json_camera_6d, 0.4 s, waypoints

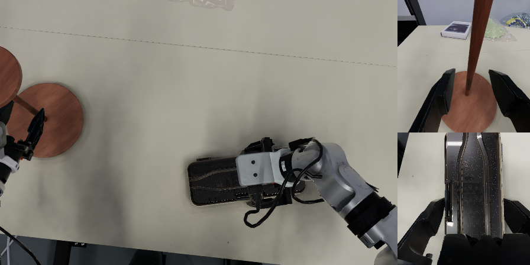R 89 83 816, -57 26 77, -14 -96 23, 83. L -290 -37 753, 26 -85 47, 96 25 -8, 49. Camera 833, 0 -22 -98
{"right": {"position": [0.089, 0.083, 0.816], "rotation": [-0.807, -0.025, -0.590, -0.136, -0.964, 0.227], "gripper": 0.083}, "left": {"position": [-0.290, -0.037, 0.753], "rotation": [0.052, -0.469, -0.881, 0.964, 0.253, -0.077], "gripper": 0.049}}

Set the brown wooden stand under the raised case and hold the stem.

{"right": {"position": [0.089, 0.083, 0.816], "rotation": [-0.807, -0.027, -0.589, -0.134, -0.965, 0.227], "gripper": 0.084}, "left": {"position": [-0.286, -0.049, 0.757], "rotation": [0.068, -0.470, -0.880, 0.964, 0.258, -0.063], "gripper": 0.050}}
